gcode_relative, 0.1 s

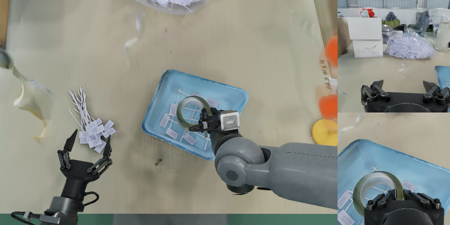R 505 -109 54, 57 10 -81, 17 -98 0, 20. L 413 204 153, 95 -16 -27, -17 -99 1, 89. Camera 296 3 853, 24 0 -97, 0 -100 -1

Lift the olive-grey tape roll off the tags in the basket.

T1 G91 G1 X0.0 Y0.0 Z0.0 A0.0 B0.0 C0.0 S0.0
T2 G91 G1 X2.6 Y-2.6 Z-0.2 A0.4 B0.1 C-0.4 S89.4
